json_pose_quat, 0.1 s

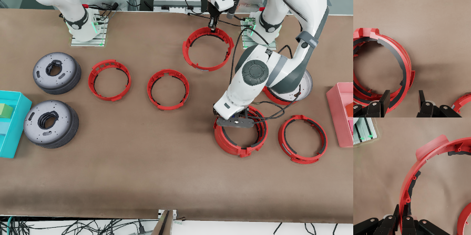R 119 202 204, 5 9 -99, 94 -35 2, 8. L 586 230 224, 1 0 -100, -7 -100 0, 48. Camera 881 24 1056, -33 0 -95, -1 100 0
{"right": {"position": [0.119, 0.202, 0.204], "rotation": [0.021, -0.820, -0.570, -0.047], "gripper": 0.008}, "left": {"position": [0.586, 0.230, 0.224], "rotation": [0.000, -0.999, 0.037, -0.003], "gripper": 0.048}}

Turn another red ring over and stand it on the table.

{"right": {"position": [0.065, 0.255, 0.158], "rotation": [-0.021, -0.771, -0.636, -0.016], "gripper": 0.000}, "left": {"position": [0.588, 0.230, 0.219], "rotation": [0.003, -0.999, 0.039, 0.000]}}
